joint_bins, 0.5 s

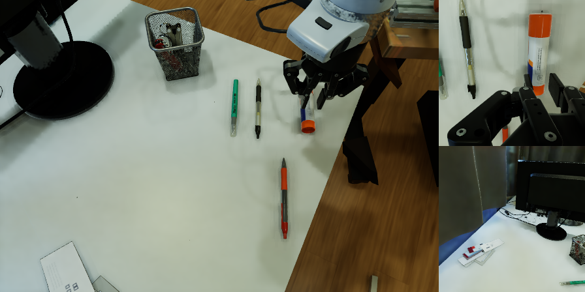R joints 41 31 16 -131 -26 163 -11, 458 -257 60, 4 -1 -100, -1 100 -1, 26. Camera 811 -398 544, -46 -4 -89, -8 100 0

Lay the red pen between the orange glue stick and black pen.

132 149 133 165 134 126 123 74
